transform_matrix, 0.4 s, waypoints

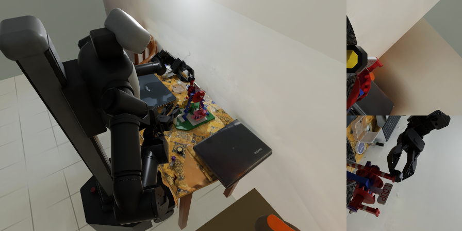R 271 -64 235, 78 62 -8, 62 -75 25, 24. L 446 82 247, 6 -100 -1, -73 -3 -69, 37. Camera -62 -707 959, 30 60 -74, 89 -45 0
right matrix: -0.095 0.618 0.780 0.271 0.244 -0.746 0.620 -0.064 0.965 0.249 -0.079 0.235; gripper: 0.024
left matrix: -0.684 -0.727 0.061 0.446 -0.052 -0.035 -0.998 0.082 0.728 -0.686 -0.014 0.247; gripper: 0.037

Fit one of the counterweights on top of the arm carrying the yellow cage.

right matrix: -0.095 0.618 0.781 0.272 0.243 -0.746 0.620 -0.064 0.965 0.249 -0.079 0.235
left matrix: -0.686 -0.725 0.063 0.446 -0.059 -0.032 -0.998 0.078 0.725 -0.688 -0.021 0.247; gripper: 0.000
